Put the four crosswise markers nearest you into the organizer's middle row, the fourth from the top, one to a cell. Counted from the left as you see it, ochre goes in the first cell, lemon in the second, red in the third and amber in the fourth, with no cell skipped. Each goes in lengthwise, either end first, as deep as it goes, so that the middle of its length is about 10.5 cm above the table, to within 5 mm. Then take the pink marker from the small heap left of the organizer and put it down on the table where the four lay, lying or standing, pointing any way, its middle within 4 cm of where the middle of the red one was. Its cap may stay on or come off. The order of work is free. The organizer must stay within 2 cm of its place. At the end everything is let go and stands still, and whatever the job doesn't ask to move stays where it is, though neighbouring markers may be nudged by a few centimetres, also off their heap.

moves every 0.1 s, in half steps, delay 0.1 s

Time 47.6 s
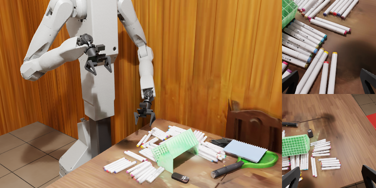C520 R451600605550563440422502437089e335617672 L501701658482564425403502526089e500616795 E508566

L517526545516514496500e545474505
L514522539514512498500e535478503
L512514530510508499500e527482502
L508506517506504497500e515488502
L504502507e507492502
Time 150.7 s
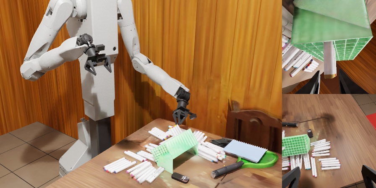C520 R451600605550562440422502438089e335617672 L556689640480558421540431439027e493625754 E508566

L521504538486498464500
L512512530487498466500e510492567
L510510523487500466500e519488562
L524506529489500464500
L538504533487498463500
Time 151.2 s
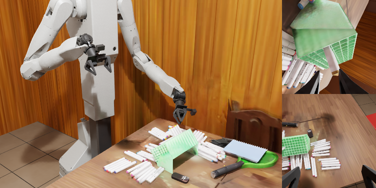C520 R451600605550562440422502438089e335617672 L560690647497549413517415451027e493625769 E508566

L527506526486500464500
L518512525489502464500
L520514528490500466500
L520514528490502466500
L527510529490504463500
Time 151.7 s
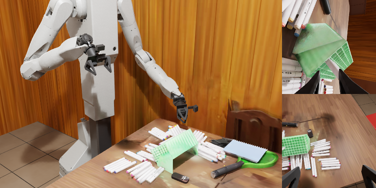C520 R451600605550562440422502438089e335617672 L567691652510535407488408464027e496623775 E508566

L529510528491506461500
L532506525491506461500
L532504522493508463500
L532504522493508463500
L533504524496510463500
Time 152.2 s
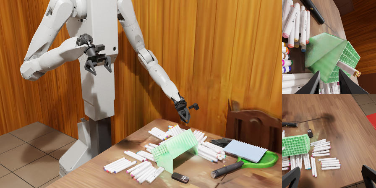C520 R451600605550562440422502438089e335617672 L572694659513523404456414473027e502621776 E508566

L533506524498512463500
L533504524501514463500
L536502524503516465500
L535502522506518465500
L536502521510518466500
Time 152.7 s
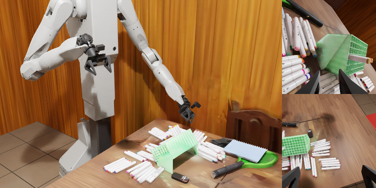C520 R451600605550562440422502438089e335617672 L577697665507520402428433482027e509618774 E508566

L533500521511520468500
L533500521512520469500
L533500521517520471500
L529500519519522474500
L529498519521522475500
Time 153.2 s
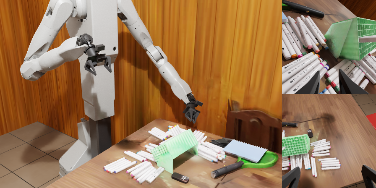C520 R451600605550562440422502438089e335617672 L583700670494532405411455490027e519613772 E508566

L530496518521520475500
L528496515524520475500
L524496514525520477500
L522494509525522480500
L522492509525522480500
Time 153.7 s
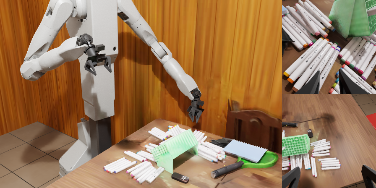C520 R451600605550562440422502438089e335617672 L587703676486554417403475500027e527607774 E508566

L525492509523520478500
L524492508522520477500
L521496511523522478500
L519496509522524480500
L522494506521522478500
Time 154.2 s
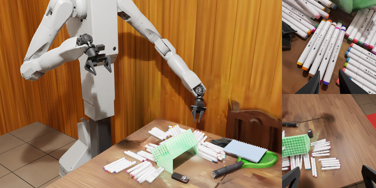C520 R451600605550562440422502438089e335617672 L591705680483574435402492516027e534601775 E508566

L522492506519522477500
L521494508519524477500
L519498509519524477500
L522500506518522475500
L520502506518524475500
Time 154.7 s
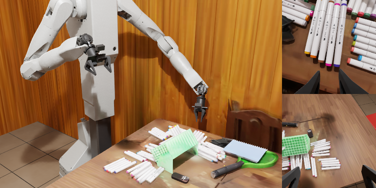C520 R451600605550562440422502438089e335617672 L595707684488588454407507536027e539597773 E508566

L513508502512516483500
L507510496504508493500
L502514493502504496500
L497516494
L492514488500504497500
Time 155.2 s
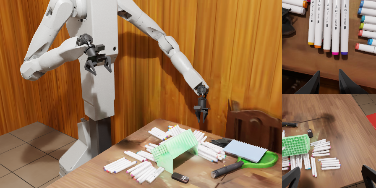C520 R451600605550562440422502438089e335617672 L599710687495593463412513545027e541596770 E508566

L495512488500506497500
L496506490
L497504491
L497506491
L497504491
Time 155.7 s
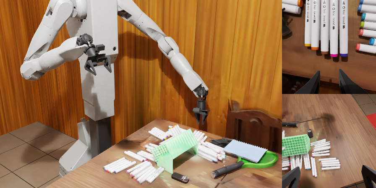C520 R451600605550562440422502438089e335617672 L599713687495593464413514548027e540597768 E508566

L493500490
L495496488
L496496490
L495496491
L495496491
L496496493
L496498496
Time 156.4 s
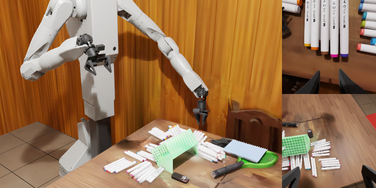C520 R451600605550562440422502438089e335617672 L599714686495593463413514548027e539597767 E508566

L500498497
L500496500
L499496499
hold
hold
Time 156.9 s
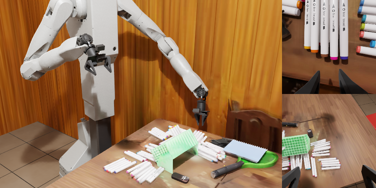C520 R451600605550562440422502438089e335617672 L598714685495593463413514548027e539598766 E508566

L503498503
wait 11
L501516504
L501536510
L497546506
L490544493
L488530484
L490516477
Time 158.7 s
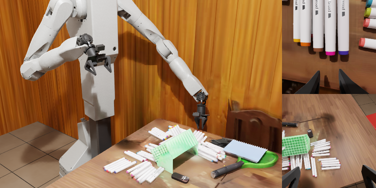C520 R451600605550562440422502438089e335617672 L599723688495593464413514548027e536601758 E508566

L490504474
L491500478
L491498484
L491498484
L489498483
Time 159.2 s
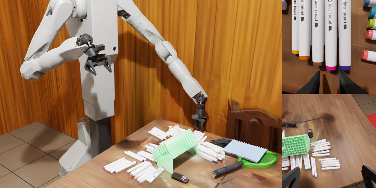C520 R451600605550562440422502438089e335617672 L598725685495593463413514548027e534602753 E508566

L488496478
L488496481
L489496483
L491498484
L489498485
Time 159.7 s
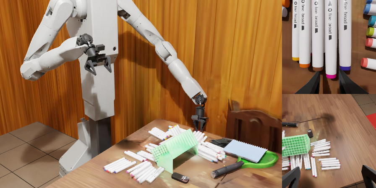C520 R451600605550562440422502438089e335617672 L596724682495593463413514548027e534603753 E508566

L491498484
L492498488
L495498491
L496498496
L497498497
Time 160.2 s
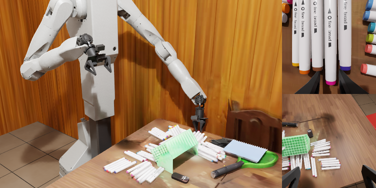C520 R451600605550562440422502438089e335617672 L595724680495593463413514548027e534603752 E508566

L496498496
L496498496
L497498497
L497498497
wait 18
L500496500500498500473
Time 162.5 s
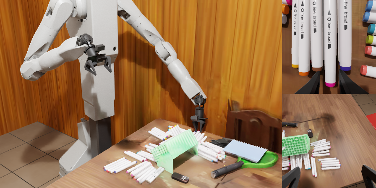C520 R451600605550562440422502438089e335617672 L595725680495593463413514548027e533603752 E508566

L500496500500498500473
L500496500500500500486
L501498501500500500487
L503498503500498500487
L501498504500498500487
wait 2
L497468500
L499438499
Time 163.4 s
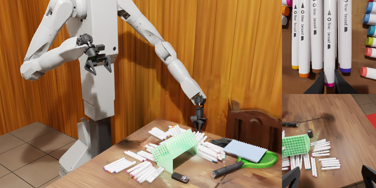C520 R451600605550562440422502438089e335617672 L594724679495593463413514548014e534602753 E508566

L482434501500518500490
L471448507501530499490
L449470498501538499490
L430486486499542501490
L419498483500532503490
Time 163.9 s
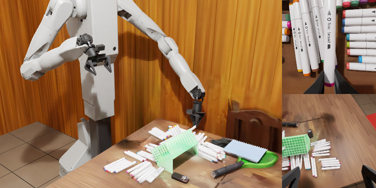C520 R451600605550562440422502437089e335617672 L586714679488593466425514564014e540597766 E508566

L421496483500518503490
L423496487500514503490
L456496500500510500490
L456500505503498500490
L445500502503488503490
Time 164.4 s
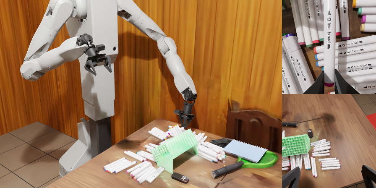C520 R451600605550562440422502437089e335617672 L568714674480592467436513575014e539598769 E508566

L424500500501488504490
L445502502501494504490
L445500502503490503490
L442498496503482503490
L424496494501480504490
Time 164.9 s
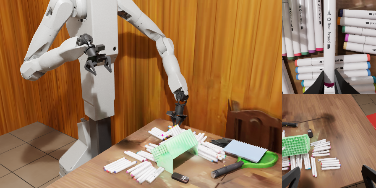C520 R451600605550562440422502437089e335617672 L555715675483593468427510568014e536599775 E508566

L440502503501490504490
L440502503501490504490
L438500501503482503490
L424496492501480504490
L438500498503488506490
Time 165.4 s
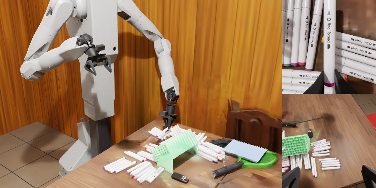C520 R451600605550562440422502437089e335617672 L541715675486593467418507556014e532602780 E508566

L434504499503488506490
L432500498501484504490
L421496491501480504490
L434500496503488506490
L432510498501490507490
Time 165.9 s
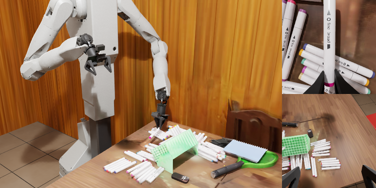C520 R451600605550562440422502437089e335617672 L526716674488594468411504545014e526606783 E508566

L441514495501486504490e454526507
L442512494501484501490e450528505
L443512498501490504490
L459520500
L486526499
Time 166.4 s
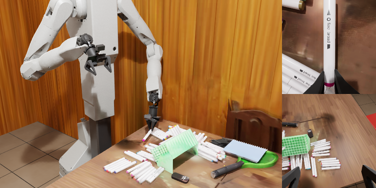C520 R451600605550562440422502437089e335617672 L513720674488594467407501536014e517612784 E508566

L502524496
L502520496
L500514494
L493510493
L495508494
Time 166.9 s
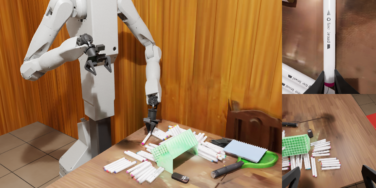C520 R451600605550562440422502437089e335617672 L513725674488594468406500535014e515614782 E508566

L499508496
L502510496
L502506496
L499504496
L499500496
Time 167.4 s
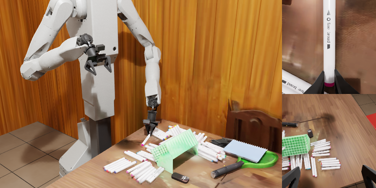C520 R451600605550562440422502437089e335617672 L512728674488594468406500535014e513615781 E508566

hold
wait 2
L499500499500498500516
L500500500500498500516
L500498500500500500514
L500496500
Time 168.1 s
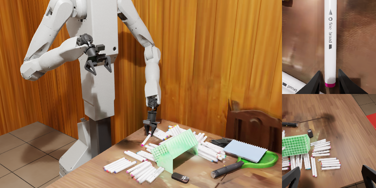C520 R451600605550562440422502437089e335617672 L513728673489594467406501534026e513615780 E508566

L500496500
L500496500
L500496500
L499472499
L499452499
L494434503
L496430507
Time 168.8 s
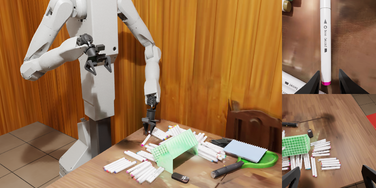C520 R451600605550562440422502437089e335617672 L510723672488594467406500535027e514614782 E508566

L487424507
L480424505
L486452502
L497482503
L505500506
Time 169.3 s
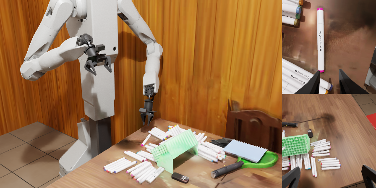C520 R451600605550562440422502437089e335617672 L506708672487593466407500536027e518610789 E508566

L505500506
L505500506
L507500504
L506498503
L504498502
L503496500
hold
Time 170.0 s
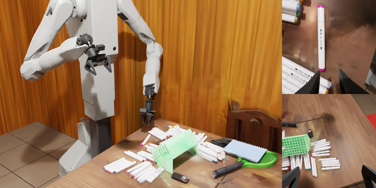C520 R451600605550562440422502437089e335617672 L507708673488594467406500535027e518610789 E508566

hold
hold
hold
hold
hold
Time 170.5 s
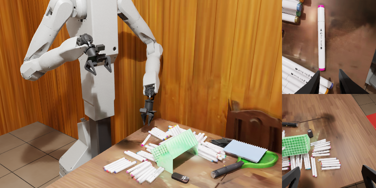C520 R451600605550562440422502437089e335617672 L507708673488594467406500535027e518610789 E508566

hold
hold
hold
hold
hold
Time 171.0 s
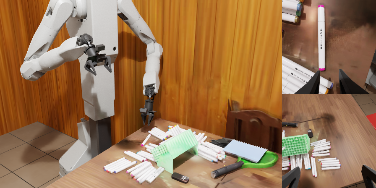C520 R451600605550562440422502437089e335617672 L507708673488594467406500535027e518610789 E508566

done
